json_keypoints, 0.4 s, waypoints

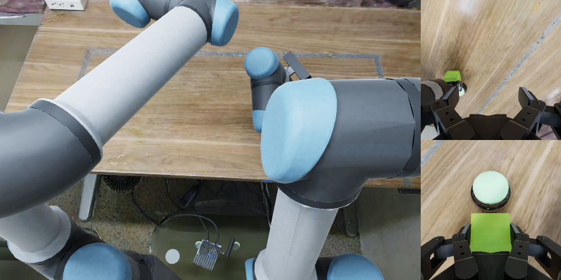R 531 -193 73, 25 -43 -87, -87 -50 0, 50. L 580 52 309, 17 -30 -94, 87 50 0, 85. Camera -46 26 914, 45 2 -89, 4 -100 0
{"right": {"points": [500.4, -141.3, 176.9, 561.1, -175.8, 73.1, 500.1, -211.0, 73.0]}, "left": {"points": [559.9, 87.8, 422.1, 625.6, 77.7, 309.3, 534.8, 25.6, 309.6]}}

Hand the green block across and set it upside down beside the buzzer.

{"right": {"points": [500.1, -141.2, 166.9, 543.1, -185.7, 62.9, 516.6, -201.0, 63.0]}, "left": {"points": [559.8, 87.7, 421.9, 625.6, 77.7, 309.1, 534.6, 25.5, 309.4]}}
